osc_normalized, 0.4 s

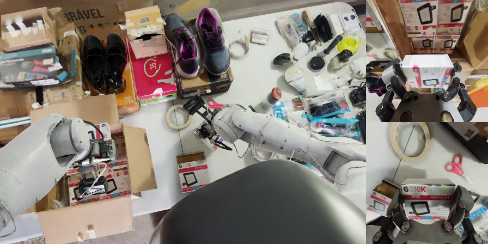R 395 -172 72, 32 11 -94, 34 -94 0, 116. L 417 204 237, 1 0 -100, 24 97 0, 113. Camera 184 26 1061, 25 -12 -96, -42 -91 0

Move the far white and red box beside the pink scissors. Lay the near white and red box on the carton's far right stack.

[-0.001, 0.001, 0.003, 0.000, 0.000, 0.000, -0.86, 0.003, -0.006, -0.084, 0.000, 0.000, 0.000, -0.81]
